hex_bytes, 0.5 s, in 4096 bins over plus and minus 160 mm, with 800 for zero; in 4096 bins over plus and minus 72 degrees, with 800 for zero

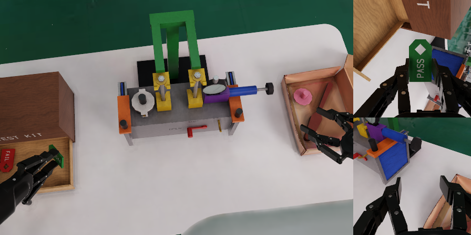R 326 773 275, -64 42 64, 71 1 70, 59. L -311 842 196, 37 60 71, 21 -79 57, 35. Camera 980, 0 94 34, 100 0 0

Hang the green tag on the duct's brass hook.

8048047FF8008008006BF4E38CF9516D3770403FFF
